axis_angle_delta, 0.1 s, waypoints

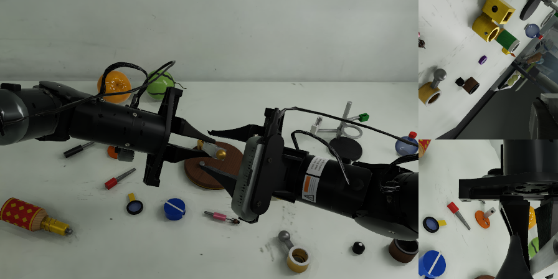R 364 11 189, 55 80 -21, 63 -24 74, 43. L 416 26 151, 19 -87 -46, 64 -25 73, 14. Camera 18 28 527, 74 -2 -67, -1 -100 1

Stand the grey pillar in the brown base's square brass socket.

right rotation: 0.90 0.34 0.29 0.7; gripper: 0.0
left position: 0.0 0.0 0.0; rotation: -0.23 0.13 -0.97 0.2; gripper: 0.0
